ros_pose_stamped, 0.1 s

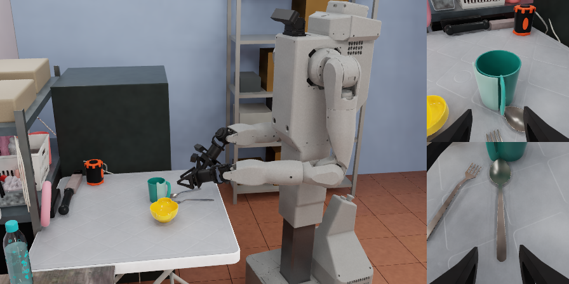R 467 -151 90, 66 19 -73, 27 -96 0, 40. L 588 -50 116, 81 -52 -26, -54 -84 -1, 50. Camera 1050 1641 931, -32 -88 -34, -94 34 0
right_pose: {position: {x: 0.4675, y: -0.1506, z: 0.0900}, orientation: {x: -0.921, y: -0.128, z: -0.365, w: 0.052}}
right_gripper: {position: 0.0399}
left_pose: {position: {x: 0.5877, y: -0.0495, z: 0.1160}, orientation: {x: 0.761, y: -0.227, z: 0.583, w: 0.170}}
left_gripper: {position: 0.0497}

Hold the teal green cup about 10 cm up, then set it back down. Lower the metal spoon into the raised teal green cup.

right_pose: {position: {x: 0.4694, y: -0.1513, z: 0.0911}, orientation: {x: -0.920, y: -0.126, z: -0.367, w: 0.050}}
left_pose: {position: {x: 0.5886, y: -0.0506, z: 0.1177}, orientation: {x: 0.760, y: -0.226, z: 0.585, w: 0.171}}
left_gripper: {position: 0.0507}
